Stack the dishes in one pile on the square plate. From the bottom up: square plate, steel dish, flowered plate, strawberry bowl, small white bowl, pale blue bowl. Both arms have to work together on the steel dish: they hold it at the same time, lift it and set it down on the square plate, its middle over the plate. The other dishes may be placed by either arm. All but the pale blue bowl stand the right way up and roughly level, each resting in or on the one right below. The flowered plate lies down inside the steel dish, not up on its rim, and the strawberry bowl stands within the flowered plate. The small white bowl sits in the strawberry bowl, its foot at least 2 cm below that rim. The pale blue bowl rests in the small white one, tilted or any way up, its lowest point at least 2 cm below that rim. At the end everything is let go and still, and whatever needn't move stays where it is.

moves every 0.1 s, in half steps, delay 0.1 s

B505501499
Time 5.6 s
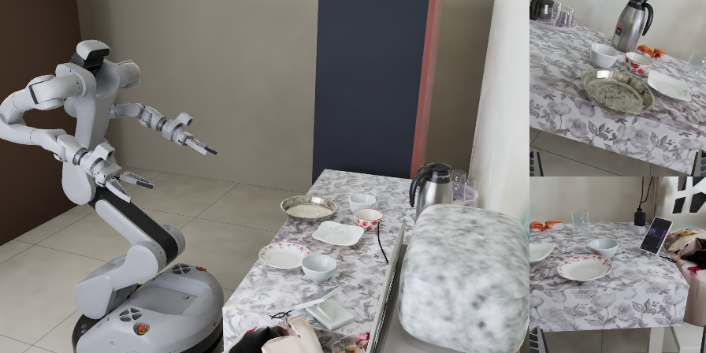C521 R394665646585539464462499408119e254621729 L443667768584540464476469408118e288618816 E500533

B510503499
B514504499
B518505500
B519506500
B520506500
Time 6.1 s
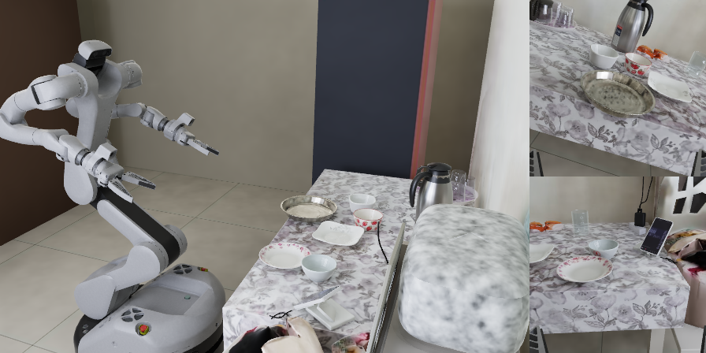C521 R396665646585539464462499408119e256621729 L445667767584540464476469408118e290618816 E500533

B520507500
B521507500
B521507500
B521507500
B521507500
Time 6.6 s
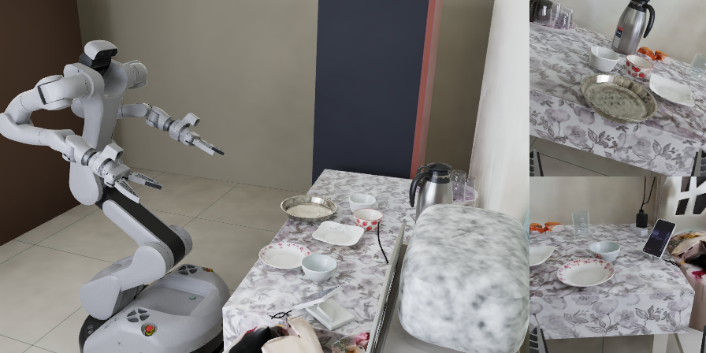C521 R402665645585539464462499408119e262621728 L451667766584540464476469408118e296618815 E500533

B520507500
B520507500
B520507500
B520507500
B520507500
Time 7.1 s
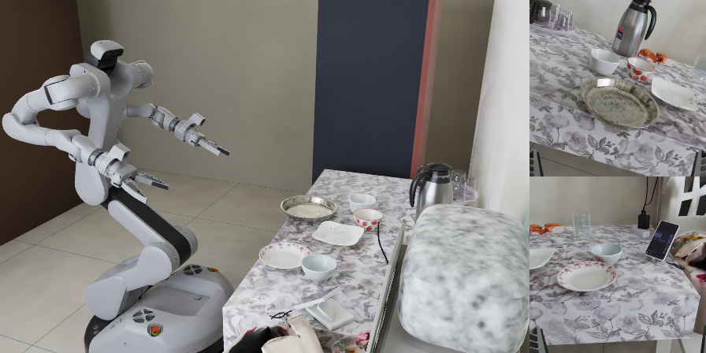C521 R408665644585539464462499408119e268621727 L457667766584540464476469408118e303618814 E500533

B520507500
B521507500
B521507500
B521507500
B521506500
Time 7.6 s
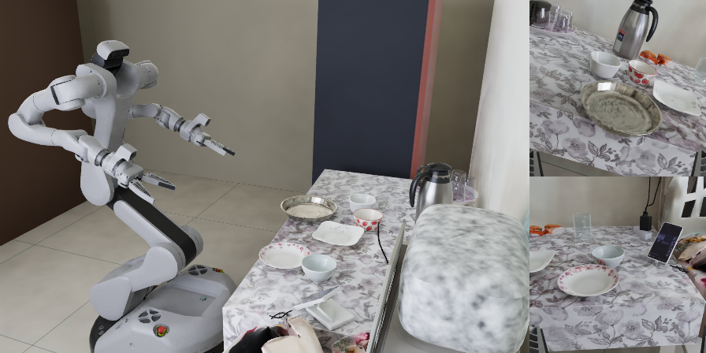C521 R414665643585539464462499408119e274621727 L463667765584540464476469408118e309618813 E500533

B520506500
B520506500
B520507500
B520507500
B520507500
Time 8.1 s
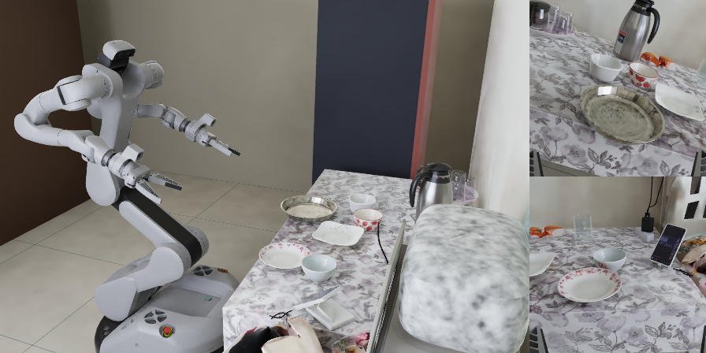C521 R420665643585539464462499408119e280621726 L469667764584540464476469408118e315618812 E500533

B520507500
B520507500
B520507500
B521507500
B521507500
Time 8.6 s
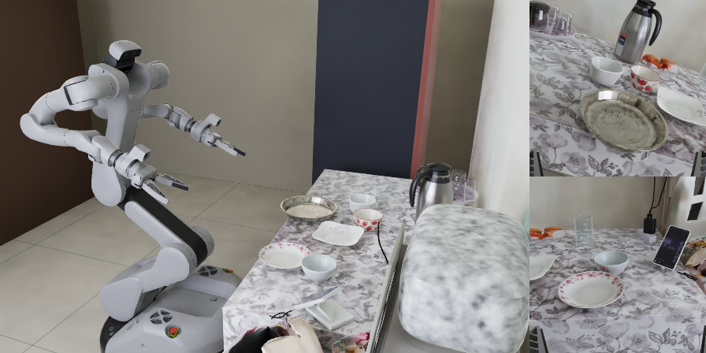C521 R426665642585539464462499408119e286621725 L475667763584540464476469408118e321618812 E500533

B521507500
B521507500
B520507500
B520507500
B520507500
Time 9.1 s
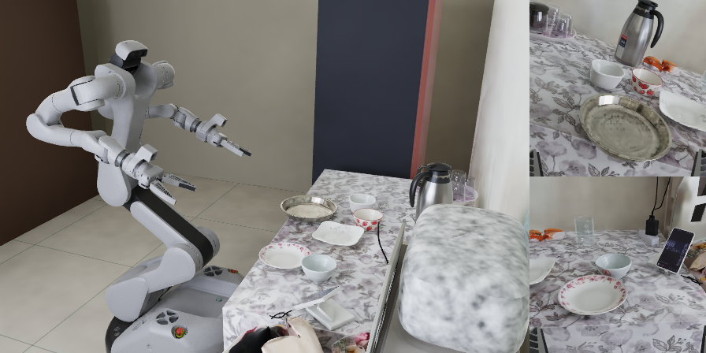C521 R432665641585539464462499408119e292621724 L482667763584540464476469408118e327618811 E500533

B520507500
B520507500
B520507500
B520506500
B521506500
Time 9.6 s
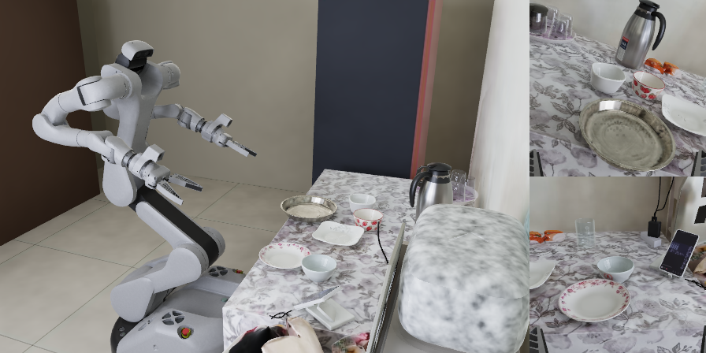C521 R439665640585539464462499408119e299621723 L488667762584540464476469408118e334618810 E500533

B521506500
B521507500
B521507500
B520507500
B520507500
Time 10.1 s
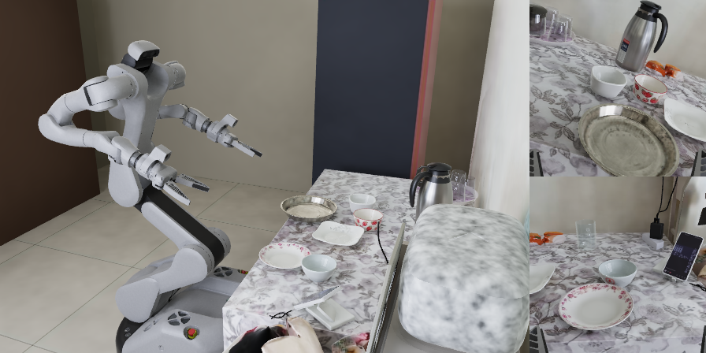C521 R445665639585539464462499408119e305621723 L494667761584540464476469408118e340618809 E500533

B520507500
B520507500
B520507500
B520507500
B521507500
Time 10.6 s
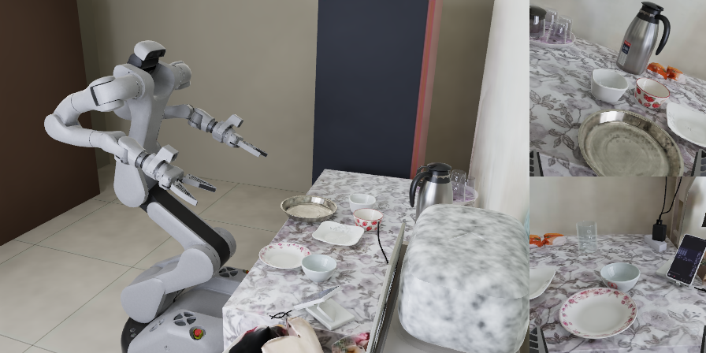C521 R451665639585539464462499408119e311621722 L500667760584540464476469408118e346618809 E500533

B521507500
B521507500
B521507500
B520507500
B520507500
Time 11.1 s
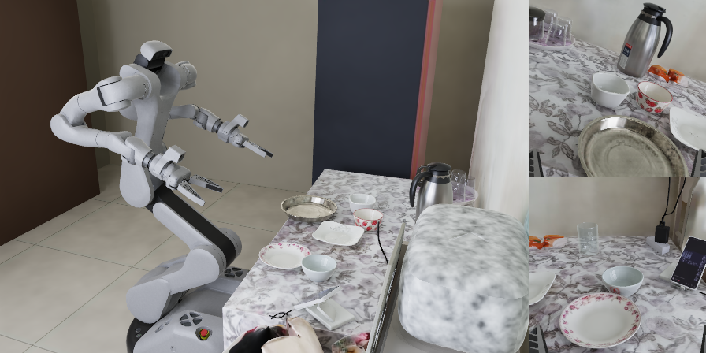C521 R457665638585539464462499408119e317621721 L506667759584540464476469408118e352618808 E500533

B520507500
B520507500
B520507500
B521507500
B521506500
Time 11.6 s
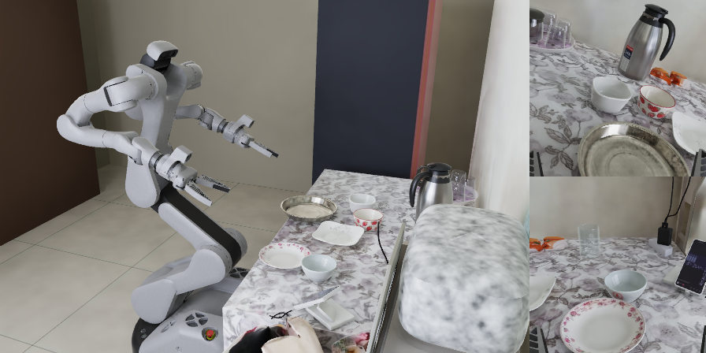C521 R463665637585539464462499408119e323621720 L512667759584540464476469408118e358618807 E500533

B521506500
B520506500
B520507500
B520507500
B520507500
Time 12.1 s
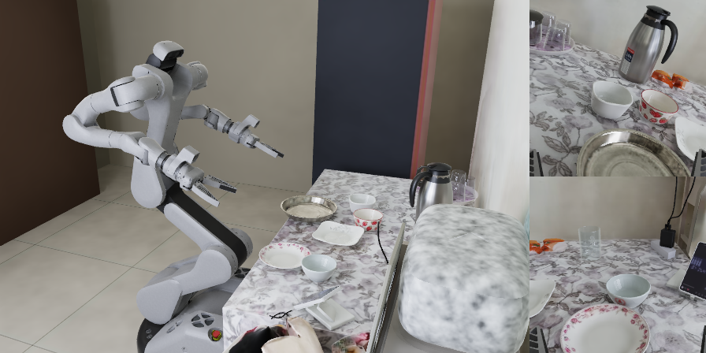C521 R469665636585539464462499408119e329621720 L519667758584540464476469408118e364618806 E500533

B520507500
B521507500
B516506500
B511504500
B506503500
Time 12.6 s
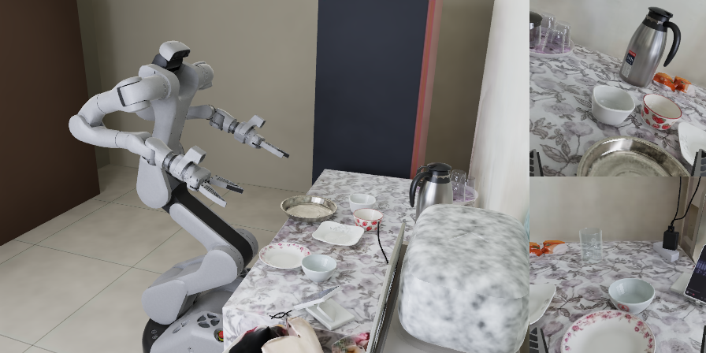C521 R475665636585539464462499408119e335621719 L524667757584540464476469408118e369618806 E500533

hold
hold
hold
R512508517504498500460 L501510502499498503460
R522518532507498501460 L501520502499496507460
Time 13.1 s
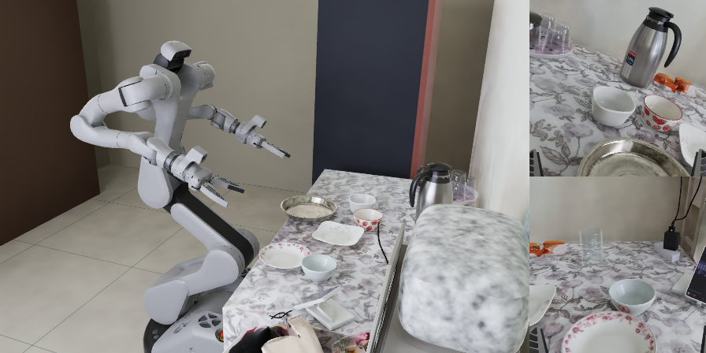C521 R476665636585539464462499408119e336621719 L525667757584540464476469408118e371618806 E500533

R538532553512496503460 L502526504498494510460e515514526
R550540572518494506460 L503522501495496509460e518512536
R559544583519492505464 L501538502497496512463
R564546588521492504489 L502550504496492517485
R565550587521492504500 L503552507495490519500e528538503
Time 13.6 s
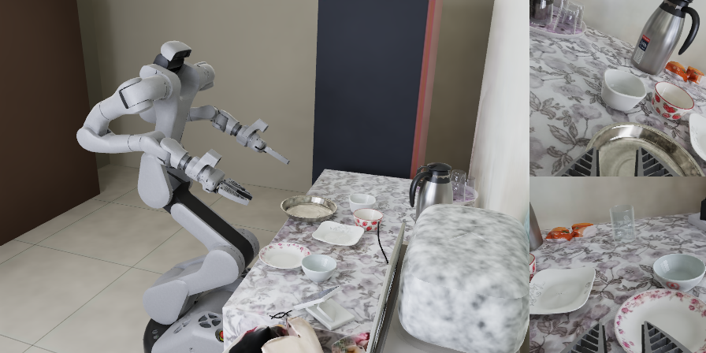C521 R486674652585546474466511407028e341628717 L525674758582546466482465408029e374622809 E500533

R567548587521492504500 L505550507494490518500e531538511
R567548587521492504500 L503548503496492517500
R568548588521492504500 L503548503496492517500
R569548590521492504500 L506546504494490516500e532536497
R569546590523492503500 L506544504494490516500e531536496
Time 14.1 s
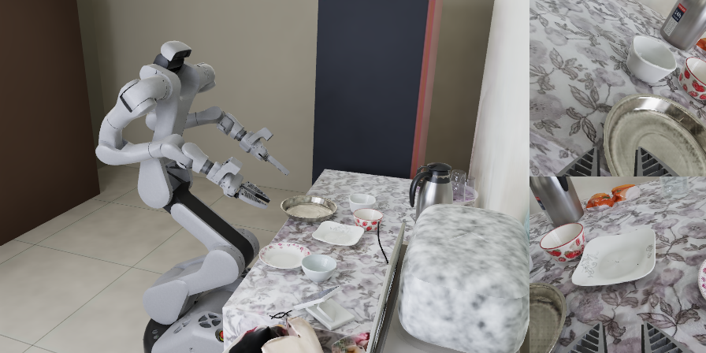C521 R504689678584554492473529408028e355640718 L526688760576559472498459409028e380633806 E500533

R542524552514496503500e535526491 L504526505499496509500e518524492
R515504515e506518478 L502506499e506510493
Re492512475 Le502502499
R520516533507498501500 L498510501499498503500
R521516530507498501500e516512491 L498510501e506506504
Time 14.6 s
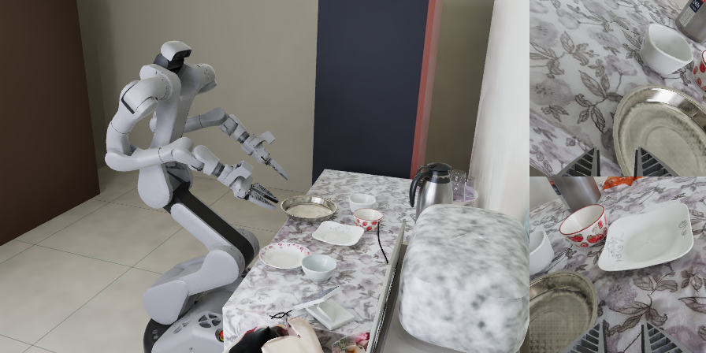C521 R512694689583556500475537411028e363646717 L527693761573563473503457410028e384637805 E500533

R512502512e503512481 L500504500e507504506
R523514527506496499500 L502506499498498505500
R530522539509496501500 L501516502499498507500
R522510526506498499500e517510495 L502510499e509506505
R518504521504498500500 L501512502497498503500e509504516
